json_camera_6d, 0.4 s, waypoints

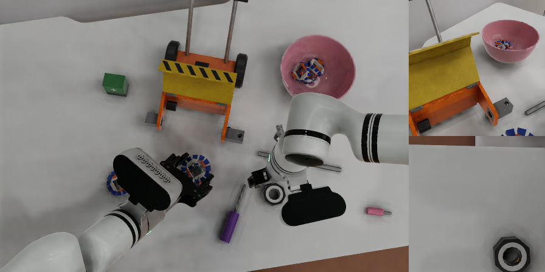R 131 82 934, 0 25 97, -97 22 -6, 58. L -18 61 852, 47 -34 82, 75 64 -17, 52. Camera 975, 0 -25 -97
{"right": {"position": [0.131, 0.082, 0.934], "rotation": [0.232, 0.941, -0.246, -0.973, 0.224, -0.061], "gripper": 0.058}, "left": {"position": [-0.018, 0.061, 0.852], "rotation": [0.465, -0.694, -0.550, 0.752, 0.637, -0.168], "gripper": 0.052}}

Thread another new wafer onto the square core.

{"right": {"position": [0.132, 0.083, 0.935], "rotation": [0.232, 0.941, -0.247, -0.973, 0.224, -0.060], "gripper": 0.059}, "left": {"position": [-0.018, 0.066, 0.872], "rotation": [0.470, -0.695, -0.544, 0.748, 0.641, -0.171], "gripper": 0.011}}
